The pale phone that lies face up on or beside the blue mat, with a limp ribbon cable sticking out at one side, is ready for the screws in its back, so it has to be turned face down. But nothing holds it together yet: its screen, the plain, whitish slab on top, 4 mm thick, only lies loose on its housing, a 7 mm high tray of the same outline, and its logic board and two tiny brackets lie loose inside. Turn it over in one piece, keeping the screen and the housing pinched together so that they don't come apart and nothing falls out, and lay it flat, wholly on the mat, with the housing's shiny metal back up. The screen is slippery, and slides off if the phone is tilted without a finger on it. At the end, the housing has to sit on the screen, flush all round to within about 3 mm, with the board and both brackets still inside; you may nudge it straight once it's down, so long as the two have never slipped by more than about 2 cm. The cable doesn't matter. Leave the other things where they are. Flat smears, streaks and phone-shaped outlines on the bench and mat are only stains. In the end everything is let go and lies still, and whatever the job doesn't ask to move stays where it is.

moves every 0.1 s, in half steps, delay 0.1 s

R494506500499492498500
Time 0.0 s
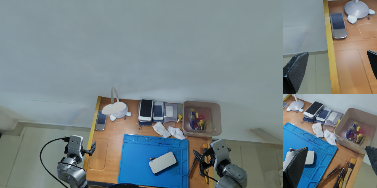C564 R556712302463559572591507541083e564708239 L436738315519561577597499477082e445729247

R487514498499484496500
R474524497500472494500
R465530496500462492500
R459534496500456492500e505490482
R458536494500454492500e510484484
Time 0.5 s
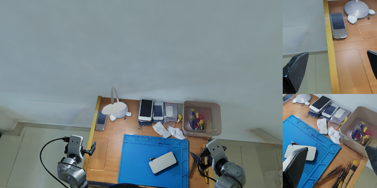C564 R553717301455561565584503555083e563708237 L436738315519561577597499477082e445729247

R455534495500452492500
R455532497502452493500
R456532495500454492500
R458534494500454492500
R461534495501454489500e515480516
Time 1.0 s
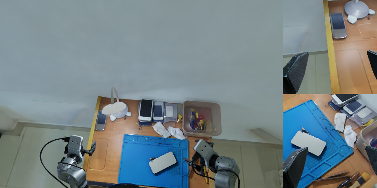C564 R544725300440565546561500579083e565706236 L436738315519561577597499477082e445729247

R463536495501454489500e516478518
R458534494500454492500
R454532493501456496500
R460534493500454492500
R464536492499454490500e505486538
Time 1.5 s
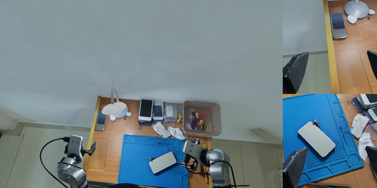C564 R536733299433570525532498595083e566704242 L436738315519561577597499477082e445729247

R464536492499454490500e505484542
R464536490497456490500
R460534491498456494500
R464536492499456490500
R464538490499456490500
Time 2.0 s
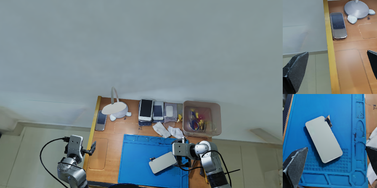C564 R528741298434575501499497600083e566703251 L436738315519561577597499477082e445729247

R468536491500458492500e487494548
R479524494498470494500e497486537
R484520495499476496500
R475512495498480501500
R477510501500480500500
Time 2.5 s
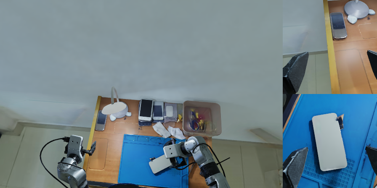C564 R523748296441579484474500597083e563703259 L436738315519561577597499477082e445729247

R484510501501482498500e494490527
R488506502501486498500e497486524
R487504500500488500500
R484502501499488502500
R482502503501488502500
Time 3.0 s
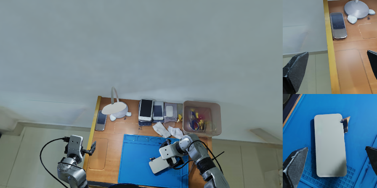C564 R520751295446581476462502593083e561702263 L436738315519561577597499477082e445729247

R487500504502488501500
R491498505502492501500e498488515
R494494506e502486512
R494492506
R491490505
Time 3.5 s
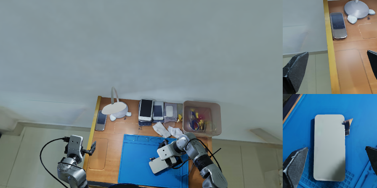C564 R520753295449582473457503590083e560702266 L436738315519561577597499477082e445729247

R492488509
R494490508
R496492507
R499496504
hold
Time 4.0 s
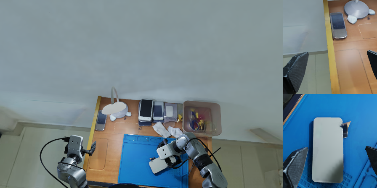C564 R519752295448581473457502590083e560701266 L436738315519561577597499477082e445729247

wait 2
R501504498
R503508495
R505508494
R506510492
R507514489499498498500
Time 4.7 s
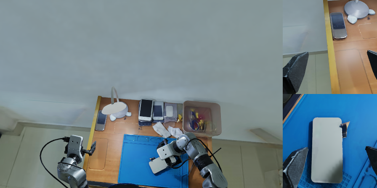C564 R519752296447581474457501590083e560701266 L436738315519561577597499477082e445729247

R509516489e504490501
R511516488e505490503
R508516485498496499500
R502516485
R503518489
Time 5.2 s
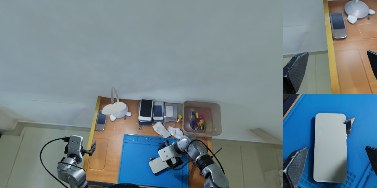C564 R520754295447581474456500590083e561700266 L436738315519561577597499477082e445729247

R501520489
R501520489
R503522491
R503524491
R501524491
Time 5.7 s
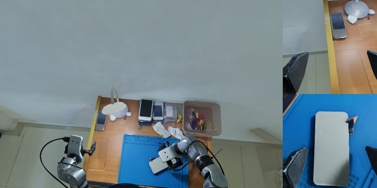C564 R520756294446580474457500590083e560701266 L436738315519561577597499477082e445729247

R503522491
R501522491
R501522491
R501524491
R503524491
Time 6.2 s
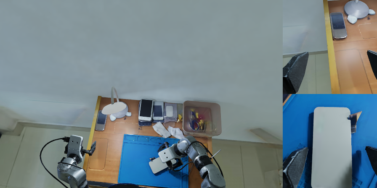C564 R520759294447581474457500590083e559703266 L436738315519561577597499477082e445729247

R503522491
R501522491e494502506
R500500500500500500500
R500500500500500500500
R502500499
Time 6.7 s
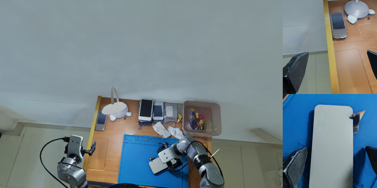C564 R520760294447580474455499589083e558703267 L436738315519561577597499477082e445729247

R500502494
R500502494
R503502489495500497488
R507504481492502494488
R505504484493502496492 L505500496503506503500
R502504487 L508500491509510508500
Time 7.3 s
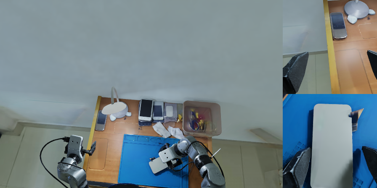C564 R521760294447581474456500590072e559702267 L436738315519561577597499477082e445729247

R500504492498500499460 L516496485517520514500
R501504491498498499460 L522490483522528518500
R502504493498500499460 L526486482526532523493
R500504494498500499460 L528486483528532523493
R500500494498500499460 L530484482528534523493
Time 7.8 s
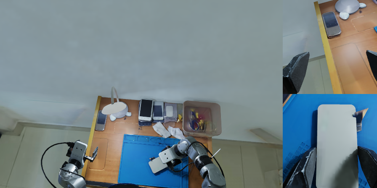C564 R521760293448581473456501590056e560702266 L439740310524556579592513463078e447730238

R501496496498500499460 L528484483530534522500
R501484496 L528486481528534523495
R501474498 L527490479527532521500
R496466499 L529490479527532521495
R490464503 L528490477527532521500
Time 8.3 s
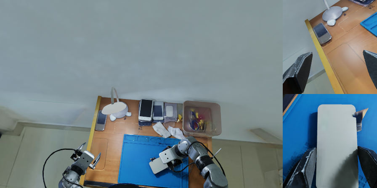C564 R522758292449581472456503590056e561700266 L445739306535546581577536446070e448729227

R480468504 L526490477525534521495
R473474506502498501490 L526490477525534521500
R467478508 L526492475525532520495
R465482509 L527492473527532519500
R462484505 L527492473525532520500
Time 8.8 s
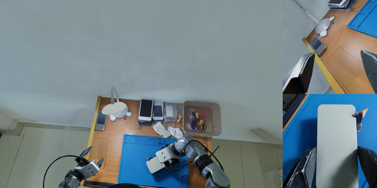C564 R517752293449581472456503590056e561699267 L450738300549539578552559438062e445726221

R459484504 L527492473525532520500
R460484506501498502490 L527494473525532520494
R460484506 L527496471525532520494
R461486504 L525496471525532520494
R461484504 L524498470523530520500
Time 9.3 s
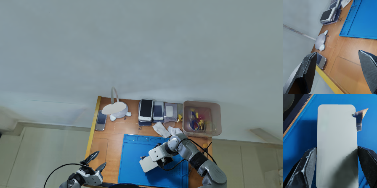C564 R510750293449581472455503589056e559699269 L456737296561534572529575440056e441725220

R459484504501496502490 L524500470521530521495
R460484506 L524500470521530521500
R459484504 L522500470522530523495
R461484504 L523500472524530522500
R461484504 L523498472524530522500
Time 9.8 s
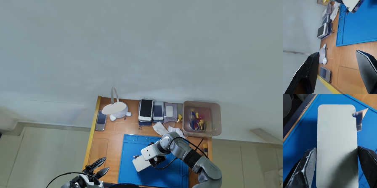C564 R502748294449581471454503589056e556700273 L461737290571533562503587450049e438724220

R461484504 L523500472523530520500
R461484504502498501490 L518504478527526513500
R459482504 L514508485528522504500
R462482505 L508514491531516493500
R464484505502496501490 L505516494527512487500
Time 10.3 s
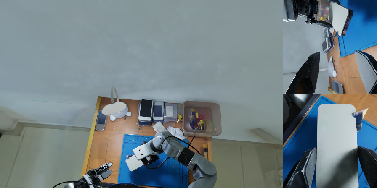C564 R495745294449581471453503588056e552700276 L467737286580529553486594470048e438725224

R472488504 L503516495521508487500e484496509
R476490503 L498522494515508493500
R481490506 L501518498514506491500
R481490506 L502516499514506491500
R481490506 L498512501515504493500
